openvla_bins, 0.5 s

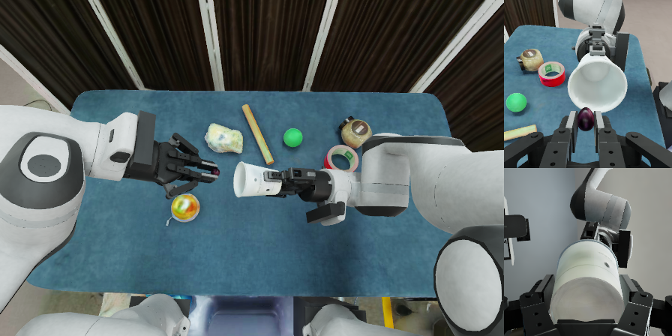R 24 30 583, -92 -10 -38, 39 -36 -85, 60. L -90 8 548, 82 18 55, 7 91 -41, 16. Camera 871, 0 -36 -93

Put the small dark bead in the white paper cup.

117 128 124 126 119 132 178 122 125 119 129 136 127 17
